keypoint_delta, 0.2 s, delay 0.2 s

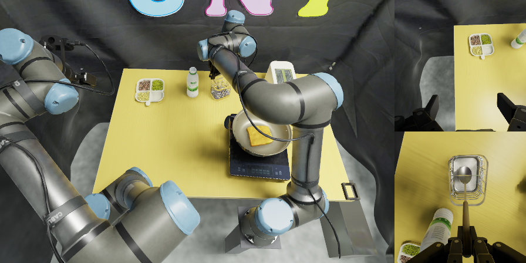R 98 865 854, -21 97 -10, 45 1 -89, 13. L -385 617 559, 1 88 48, 100 0 -2, 88. Camera 1035, 2 85 52, 100 -3 0

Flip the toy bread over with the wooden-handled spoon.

R500521501511501490500500513
